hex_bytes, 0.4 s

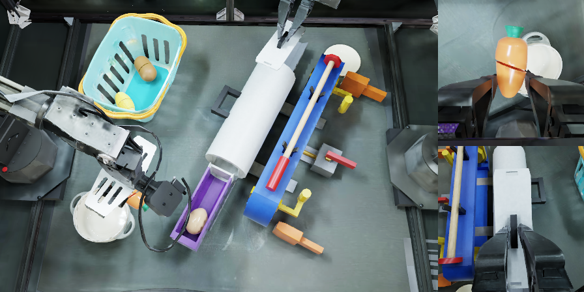R 129 637 493, -35 67 -65, -88 1 48, 9. L -194 712 184, -17 98 -7, -49 -14 -86, 30. Camera 855, -1 93 36, 100 1 0

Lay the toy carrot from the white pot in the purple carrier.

800800800800800800FFF93173278B7337AA480FFF
